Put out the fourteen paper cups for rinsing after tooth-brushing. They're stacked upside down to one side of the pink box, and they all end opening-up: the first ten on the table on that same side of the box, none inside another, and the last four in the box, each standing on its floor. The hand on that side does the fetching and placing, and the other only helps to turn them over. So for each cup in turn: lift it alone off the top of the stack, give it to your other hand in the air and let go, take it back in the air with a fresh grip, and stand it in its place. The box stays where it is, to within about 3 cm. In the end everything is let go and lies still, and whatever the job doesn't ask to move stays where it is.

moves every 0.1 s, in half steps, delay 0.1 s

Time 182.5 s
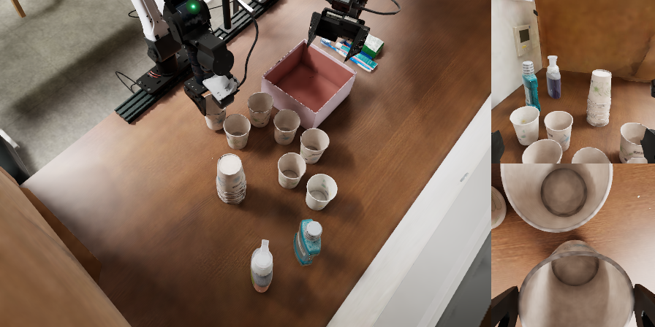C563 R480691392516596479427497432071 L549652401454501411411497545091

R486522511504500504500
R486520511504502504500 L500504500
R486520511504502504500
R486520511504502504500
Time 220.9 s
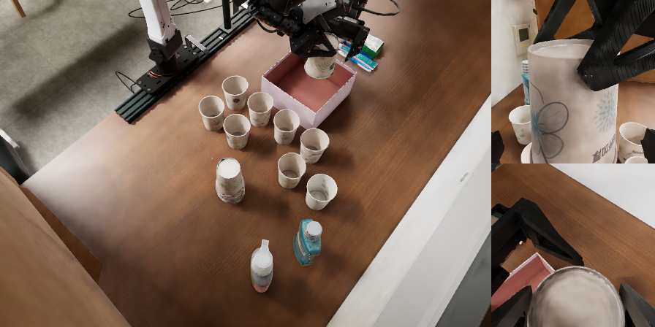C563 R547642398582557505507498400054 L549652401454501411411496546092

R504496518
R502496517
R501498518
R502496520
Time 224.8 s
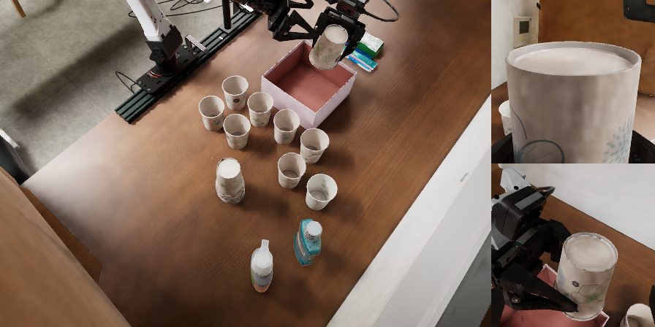C563 R535635407592538492495492400092 L549653401455501411416466542066

R482552498501546475500 L499500501573500643500
R480550491502548473500 L499500501574500648500
R479548487501550472500 L499500501575500649500
R479548487499552473500 L499498501575500649500
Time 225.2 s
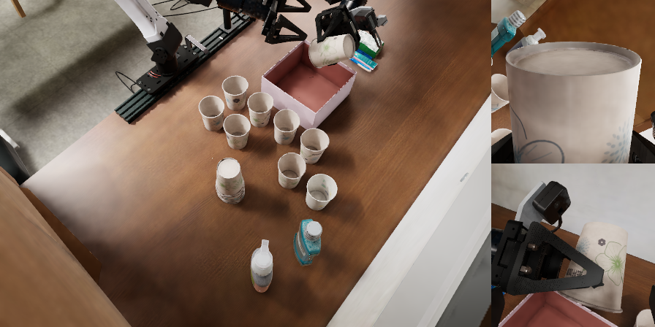C563 R533642412595519476477493403092 L550655401455502411461409517066

R495546474499548479500 L499498501575500649500
R512544461500544483500 L499498501575500649500
R524540453502534493500 L499496501555500608500
R525538460501524504500 L499498501534500567500
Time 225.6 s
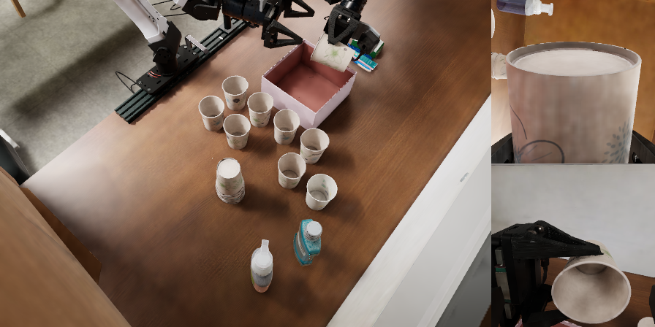C563 R536647411592505460460496408092 L549656401455502411528405483066

R521522467501516504500 L499498501518500533500
R521504472500510500500 L499498501509500519500
R522490477500508497500 L499496501504500510500
R523482475499506496500 L499496501503500506500
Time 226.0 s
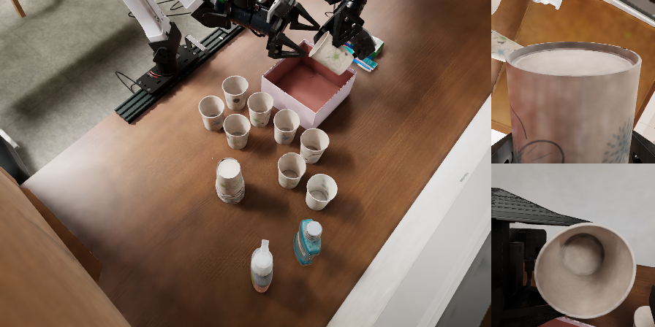C563 R538653410590509457458495410092 L549656401455502411541412477066

R522478474500506494500 L499498501
R523480475500506494500
R523480478500506494500
R517480481500504494500 L500496500
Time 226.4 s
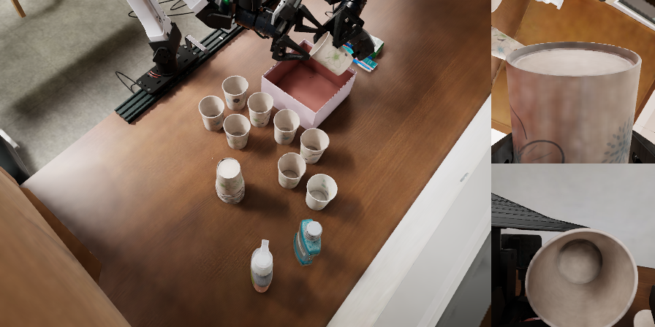C563 R540652408589509456456495410092 L549657401455503411542412476066

R512482483499504496500 L500496500
R510480485499504496500 L500496500
R509480486499504496500 L500496500
R509480486499504496500 L500496500
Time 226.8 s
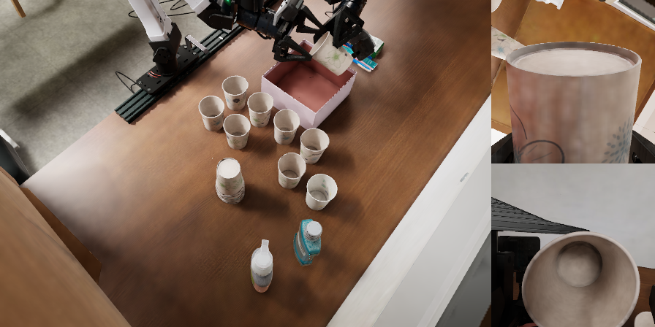C563 R541652407589509456456495410092 L549657401455503411542412476066

R509482486499504496500 L499496499
R506486489 L500496500
R504494493 L500496500
R502496496 L500496500
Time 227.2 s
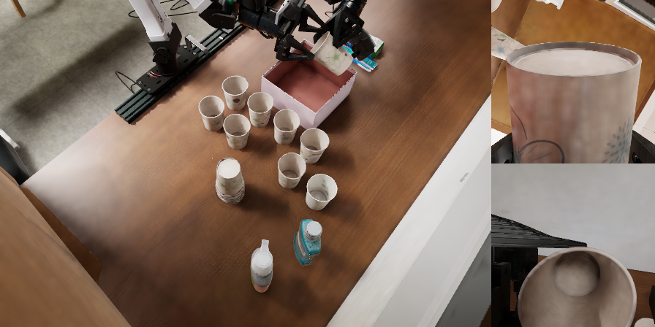C563 R542650406589507455455496411092 L549657401455503411542412476066

L500496500
L500496500
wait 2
R500498500500500500495 L500496500
R500498500500500500495
